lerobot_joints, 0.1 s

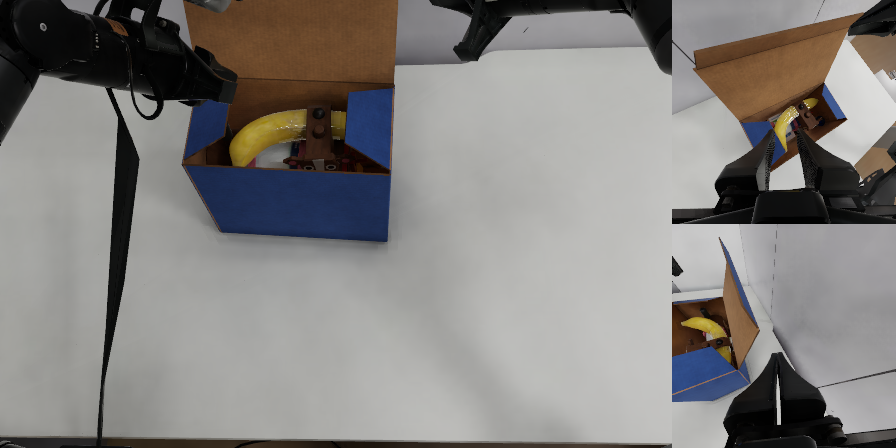R joints 6 112 -101 55 53 -85, 498 -99 303, 43 72 -54, 89 -43 14, 0. L joints -13 92 -86 -23 57 23, 395 141 302, 40 -45 -80, -52 -83 20, 29. Camera -11 -21 851, 40 5 -92, 1 -100 -5
{"right_j1.pos": 6.2, "right_j2.pos": 112.2, "right_j3.pos": -100.9, "right_j4.pos": 54.7, "right_j5.pos": 53.1, "right_j6.pos": -85.5, "right_grip.pos": 0, "left_j1.pos": -12.7, "left_j2.pos": 92.0, "left_j3.pos": -85.8, "left_j4.pos": -23.2, "left_j5.pos": 57.0, "left_j6.pos": 23.5, "left_grip.pos": 29}

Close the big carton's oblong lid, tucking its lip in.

{"right_j1.pos": 6.3, "right_j2.pos": 115.9, "right_j3.pos": -103.1, "right_j4.pos": 57.9, "right_j5.pos": 54.3, "right_j6.pos": -90.3, "right_grip.pos": 0, "left_j1.pos": -15.1, "left_j2.pos": 92.9, "left_j3.pos": -88.7, "left_j4.pos": -21.0, "left_j5.pos": 55.4, "left_j6.pos": 32.6, "left_grip.pos": 30}
